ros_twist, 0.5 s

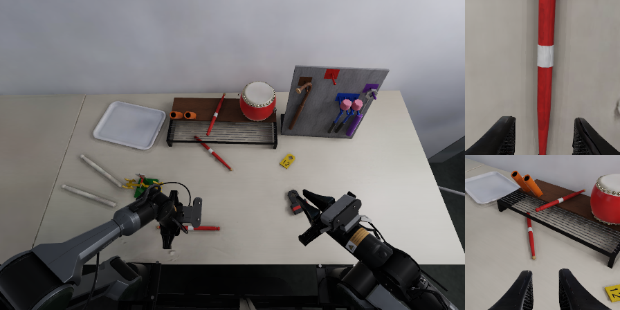R 179 -160 268, 73 59 -35, 63 -78 0, 17. L 154 196 72, -1 1 -100, -100 1 1, 35. Camera 0 0 850, 45 3 -89, 2 -100 -2

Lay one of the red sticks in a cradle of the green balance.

right_twist: {linear: {x: -0.002, y: -0.001, z: -0.002}, angular: {x: 0.00, y: 0.00, z: 0.00}}
right_gripper: {position: 0.016}
left_twist: {linear: {x: -0.004, y: 0.002, z: -0.097}, angular: {x: 0.00, y: 0.00, z: 0.00}}
left_gripper: {position: 0.036}
